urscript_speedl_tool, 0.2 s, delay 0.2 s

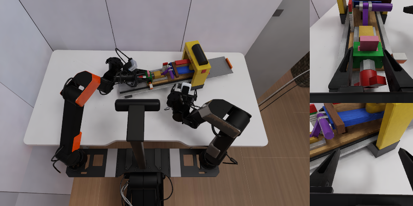R 167 788 492, 25 28 93, 97 -1 -26, 96. L -21 802 575, 94 24 23, 25 -3 -97, 44. Camera 896, 2 89 46, 100 -2 0

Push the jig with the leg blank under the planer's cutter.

speedl(in_tool([0.000, 0.000, 0.000, 0.00, 0.00, 0.00]), a=5) # right
rq_move(0) # right
speedl(in_tool([0.016, 0.000, 0.067, 0.00, 0.00, 0.00]), a=5) # left
rq_move(255) # left
